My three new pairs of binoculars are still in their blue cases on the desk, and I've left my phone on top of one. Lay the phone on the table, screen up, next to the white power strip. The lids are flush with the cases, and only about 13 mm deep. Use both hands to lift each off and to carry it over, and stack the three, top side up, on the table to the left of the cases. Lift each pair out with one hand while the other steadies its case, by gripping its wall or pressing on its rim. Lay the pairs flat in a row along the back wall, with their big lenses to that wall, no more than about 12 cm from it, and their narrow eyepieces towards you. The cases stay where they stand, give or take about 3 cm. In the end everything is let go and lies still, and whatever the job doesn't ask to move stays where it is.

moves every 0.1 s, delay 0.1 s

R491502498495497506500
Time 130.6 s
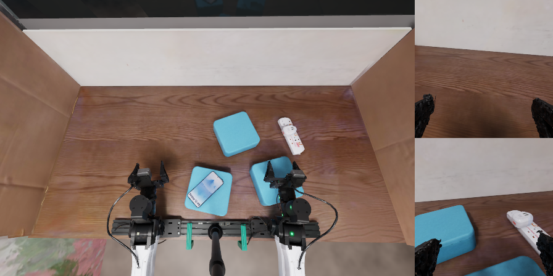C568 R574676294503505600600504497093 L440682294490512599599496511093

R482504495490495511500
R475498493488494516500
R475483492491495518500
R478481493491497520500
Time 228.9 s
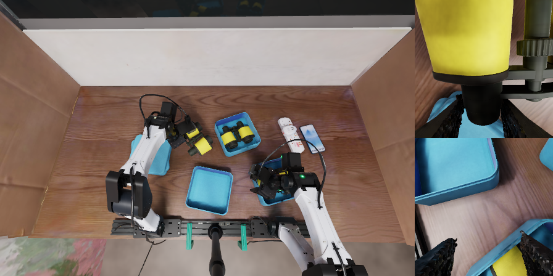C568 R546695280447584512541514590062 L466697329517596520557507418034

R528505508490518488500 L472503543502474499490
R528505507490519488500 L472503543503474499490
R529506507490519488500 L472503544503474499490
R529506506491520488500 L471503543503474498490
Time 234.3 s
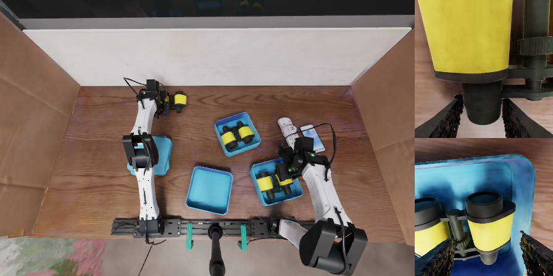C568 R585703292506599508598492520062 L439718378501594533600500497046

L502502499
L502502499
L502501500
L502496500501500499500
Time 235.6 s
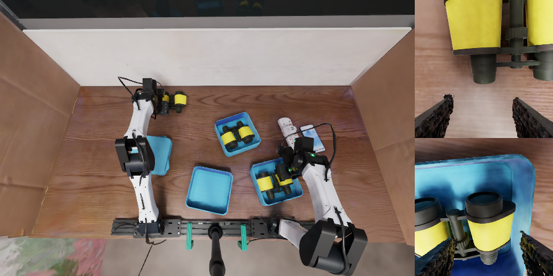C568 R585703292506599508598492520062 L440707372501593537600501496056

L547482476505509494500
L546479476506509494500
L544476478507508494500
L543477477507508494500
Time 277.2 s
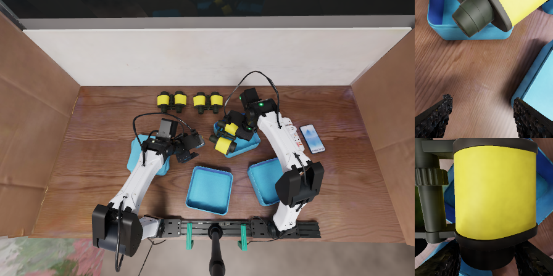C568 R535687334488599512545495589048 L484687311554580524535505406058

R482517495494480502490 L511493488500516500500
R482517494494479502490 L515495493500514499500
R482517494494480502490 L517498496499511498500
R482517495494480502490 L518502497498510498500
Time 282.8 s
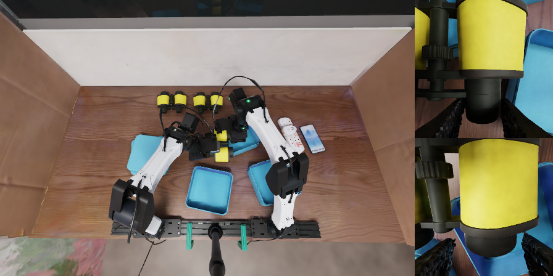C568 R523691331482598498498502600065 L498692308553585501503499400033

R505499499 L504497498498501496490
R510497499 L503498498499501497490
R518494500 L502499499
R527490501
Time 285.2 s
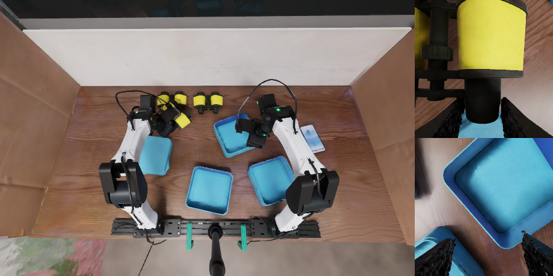C568 R543688327475596508528499596065 L454697344530590533574500433033

R504490498503508504500 L453490538507476504490
R505490499503508504500 L452490538507476504490
R505490499504509504500 L451490538508476503490
R505491499504509504500 L451489537509476503490
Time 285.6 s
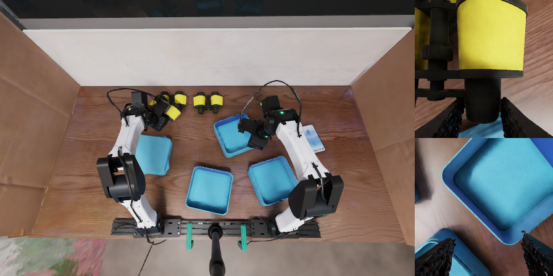C568 R545687326473596511536499593065 L443698353523588542586502448033

R504490498504509505500 L450489536509476503490
R504490498503509505500 L450488536509476502490
R504491498503508505500 L450488536509476502490
R504491499503508504500 L449487536509476502490
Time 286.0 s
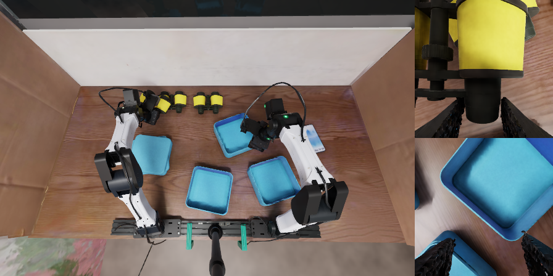C568 R546687325471595515543499590065 L433699363516585551594502466033

R504491499503507504500 L449487535510476501490
R504491499503507504500 L448486535510476501490
R504491500503507504500 L450492533509477501490
R503491500503506504500 L451497532508477501490
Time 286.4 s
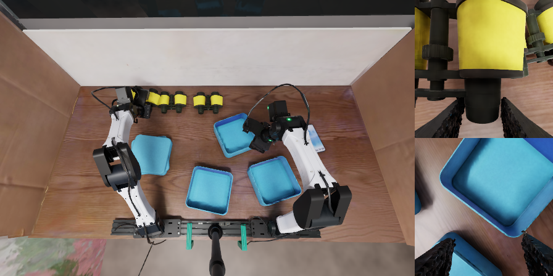C568 R548686324469594517550500587065 L422700372510581558599500483033

R503491500503506503500 L460510524504481501490
R503492500503505503500 L469518516501485501490
R502492501503504502500 L476511511500489503490
R502492501503504502500 L479507510500492504490
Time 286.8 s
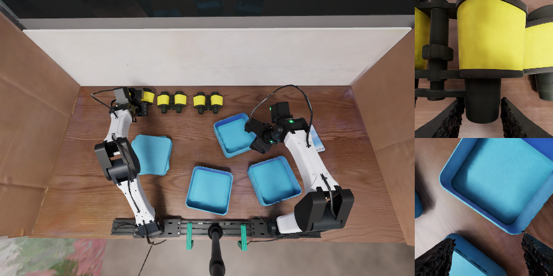C568 R548686323468593519554501584065 L415709377506581559600496496033

R502492501504503502500 L479501512502493505490
R502492501504503502500 L480500511502493506490
R502492501503503502500 L480501509501493506490
R502492501503503502500 L480500509501493506490
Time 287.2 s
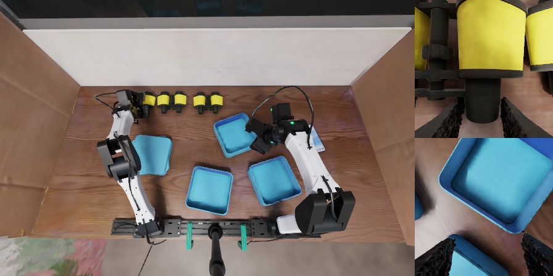C568 R549686323468592520556501583065 L415715377507583556600494497033

R503493501503503502500 L480499510502493506490
R502492501503502502500 L480499508501493506490
R502493501502502502500 L481501507501493506490
R501495501502502502500 L481504506500493505490
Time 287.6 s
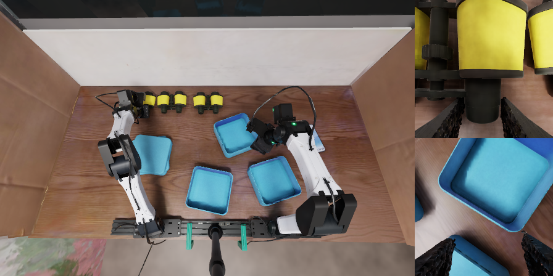C568 R549685323467592522558501582065 L415716378507583556600494497033

R502496501502502502500 L481505505500494505490
R502496500502503502500 L481507505499494505490
R502495500502503502500 L482509504499494505490
R501495500502503501500 L482508503498494505490
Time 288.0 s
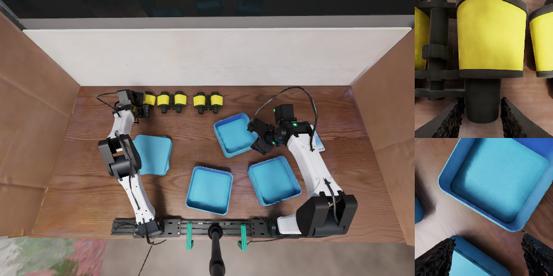C568 R550685323466591523559502581065 L414716379507582557600494497033

R501495501 L482508501498493505490
R501495501 L482508501498493505490
R501496501 L483508500498493505490
R501496501 L483507500498493505490
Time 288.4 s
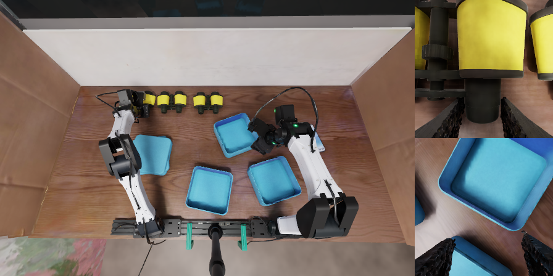C568 R550684323466591524561502580065 L414716380506582557600494497033

R501498500 L482507500498493505490
L484507500498494504490
L486506499498495504490
L489505497498496503490
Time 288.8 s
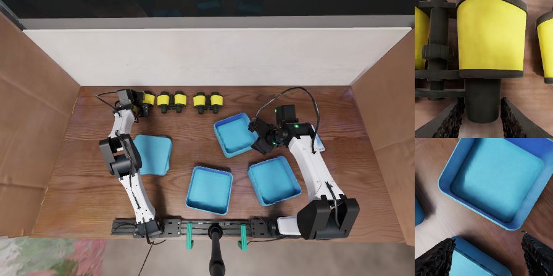C568 R550684323466591525561501579065 L413717381504582557600496499033

L491505497498497502490
L491505496498497502490
L492505496499498502490
L493505496498498502490
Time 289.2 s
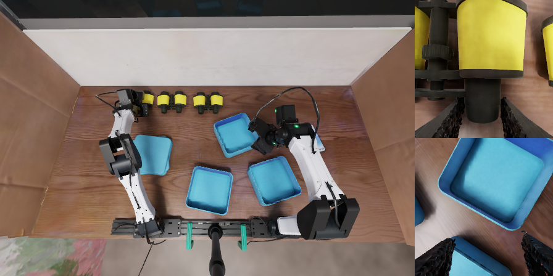C568 R550684323466591525561501579065 L412717381503582557600496501033

L494505496
L495505496
L496505496
L496505496
L497504497499499501524
L498503498499499501524
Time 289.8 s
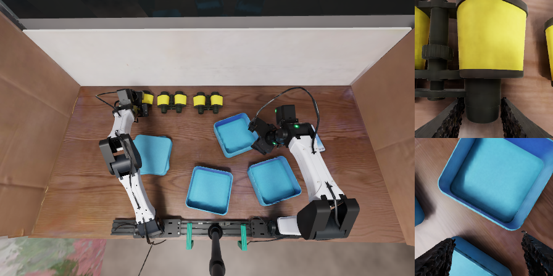C568 R550684323466591525561501579065 L412717381502582557600497501035

L499497497499500501519
L510487499502503499500
L516472501505504498500
L517461500507505498500
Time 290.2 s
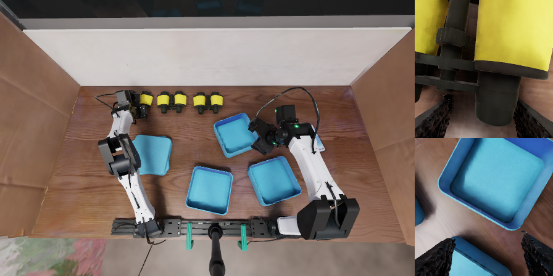C568 R550684323466591525561501579065 L407720379495584553600502506056

L518444501510505498500
L518429502512505498500
L518427493513506498500
L518434482512506497500
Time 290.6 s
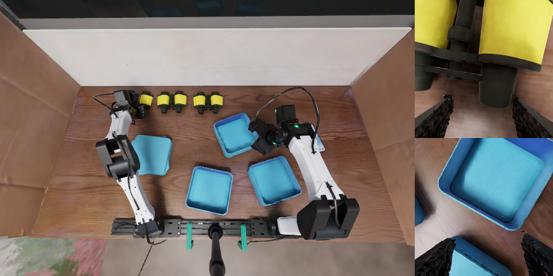C568 R550684323466591525561501579065 L406714376493584555600503508056

L518444475511507496500
L519450473510507495500
L522452474510508495500
L524451475511509495500
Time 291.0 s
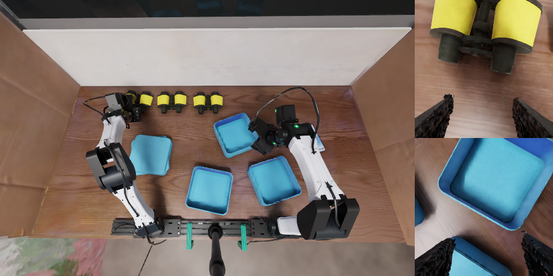C568 R550684323466591525561501579065 L404704366490582557599504511056

L525452479511510495500
L524455482511510495500
L524460487510510495500
L525464489509510495500
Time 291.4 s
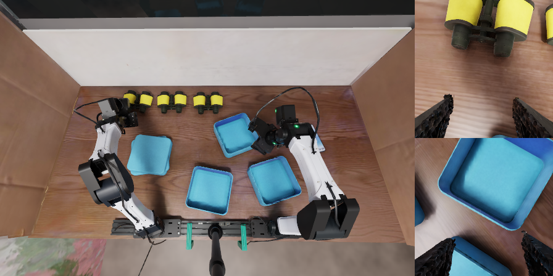C568 R550684323466591525561501579065 L403697357491580560599504511056

L526467493509510495500
L526469494509509495500
L525471496508509495500
L524471497508509495500
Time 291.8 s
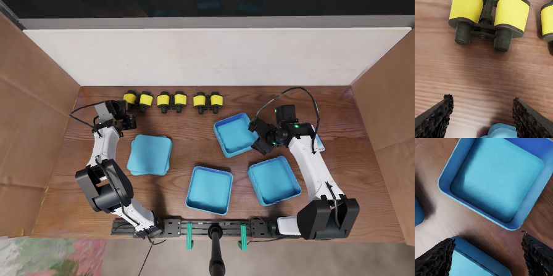C568 R550684323466591525561501579065 L403694353491579561599503510056

L524472500508509495500
L525474500508509495500
L526476501507509495500
L526476501507509495500
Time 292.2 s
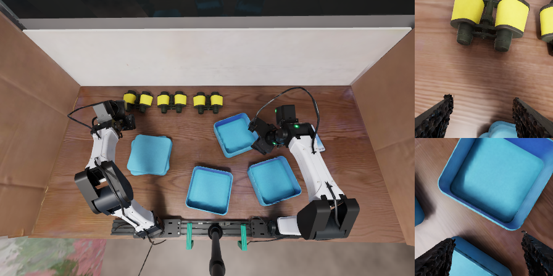C568 R550684323466591525561501579065 L403693352491578561599503510056

L525476502508509495500
L525476502508509495500
L523477503507508496500
L519483505505507497500
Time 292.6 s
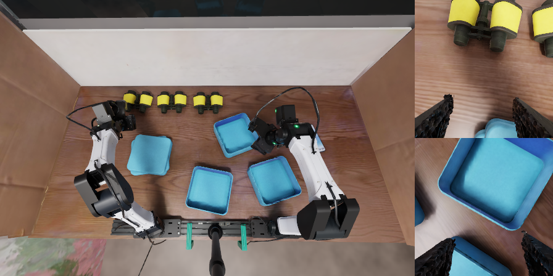C568 R550684323466591525561501579065 L405690352494577564600501508056

L513493503503505497500
L510499503501504498500
L506501502
L503501501
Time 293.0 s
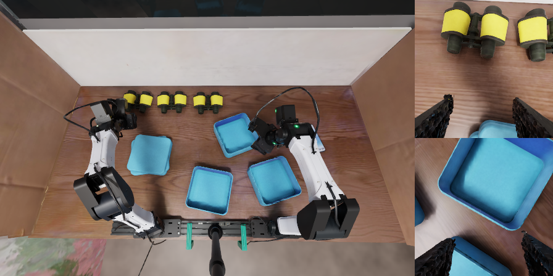C568 R550684323466591525561501579065 L408687352499575567600498504056

hold
hold
hold
hold
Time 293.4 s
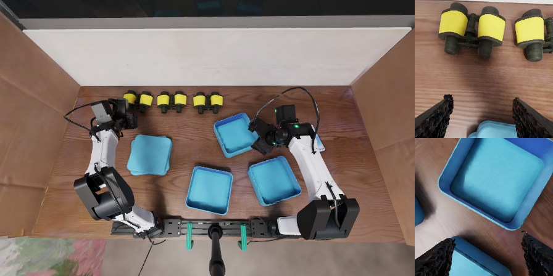C568 R550684323466591525561501579065 L409687352500574567600498503056

hold
hold
hold
hold
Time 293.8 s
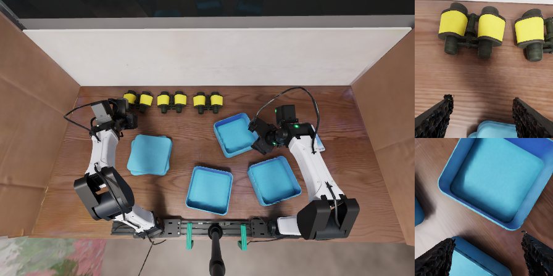C568 R550684323466591525561501579065 L409687352500574567600498503056

hold
hold
hold
hold
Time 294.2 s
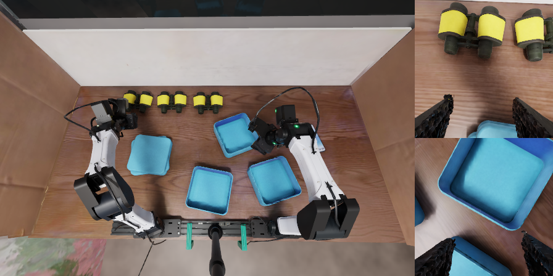C568 R550684323466591525561501579065 L409687352500574567600498503056

hold
hold
hold
hold
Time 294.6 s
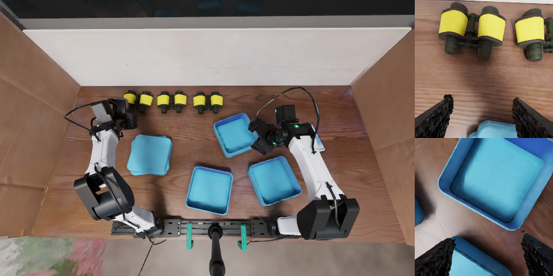C568 R550684323466591525561501579065 L409687352500574567600498503056

done
